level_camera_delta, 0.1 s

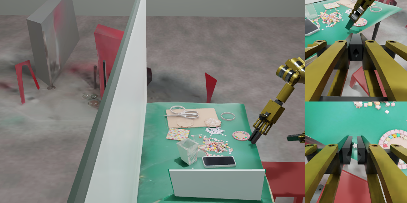R 517 1080 1658, -51 83 -21, -38 0 93, 9. L 668 1001 1555, -63 48 61, 69 0 72, 0. Camera 1117, 0 46 89, 100 0 0

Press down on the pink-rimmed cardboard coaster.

R482501547504501493495 L500500500
